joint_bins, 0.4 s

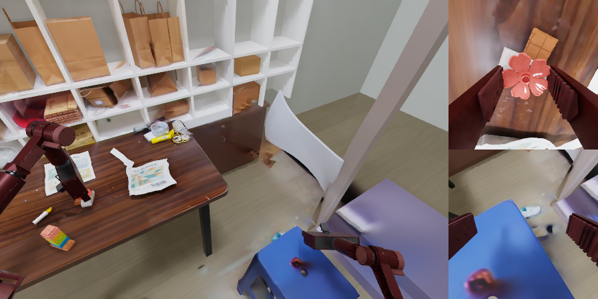R joints 118 -78 -86 -78 18 52 -7, 609 -390 -154, 61 2 -79, -1 -100 -4, 92. L joints 18 70 -61 -62 -34 104 -144, 662 504 47, 4 2 -100, 77 64 5, 43. Base. Camera 182 1 692, 75 -1 -66, -1 -100 1

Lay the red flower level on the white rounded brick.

128 128 128 128 128 128 128 255 122 130 129 139 125 130 133 154 128 128 128
